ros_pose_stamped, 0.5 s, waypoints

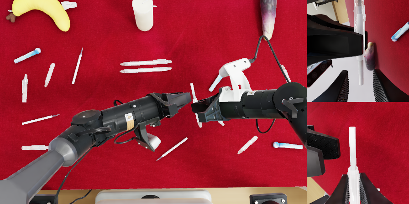R 279 -114 151, 1 68 -73, 31 -70 -65, 10. L 298 -75 166, 29 -88 -37, 11 42 -90, 24. Camera 257 -10 853, 5 0 -100, -2 -100 -1
right_pose: {position: {x: 0.2794, y: -0.1137, z: 0.1513}, orientation: {x: -0.920, y: -0.142, z: -0.061, w: 0.361}}
right_gripper: {position: 0.0099}
left_pose: {position: {x: 0.2977, y: -0.0745, z: 0.1657}, orientation: {x: -0.033, y: 0.828, z: -0.538, w: 0.154}}
left_gripper: {position: 0.0244}

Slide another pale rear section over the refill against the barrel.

right_pose: {position: {x: 0.2440, y: -0.1071, z: 0.1940}, orientation: {x: -0.900, y: -0.047, z: -0.103, w: 0.420}}
right_gripper: {position: 0.0000}
left_pose: {position: {x: 0.3323, y: 0.0047, z: 0.1397}, orientation: {x: -0.214, y: 0.861, z: -0.426, w: 0.177}}
left_gripper: {position: 0.0257}
